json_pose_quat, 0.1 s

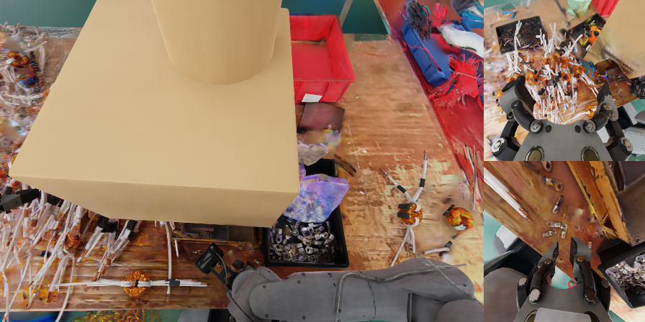R 184 33 56, 17 20 -97, 77 -64 0, 21. L 351 447 393, 75 -31 -59, -37 -93 2, 121. Camera 197 24 802, 42 -1 -91, 0 -100 1
{"right": {"position": [0.184, 0.033, 0.056], "rotation": [0.053, -0.898, -0.421, -0.118], "gripper": 0.021}, "left": {"position": [0.351, 0.447, 0.393], "rotation": [0.096, 0.876, -0.162, 0.444], "gripper": 0.121}}

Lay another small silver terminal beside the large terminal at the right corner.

{"right": {"position": [0.184, 0.036, 0.057], "rotation": [0.056, -0.897, -0.422, -0.118], "gripper": 0.020}}
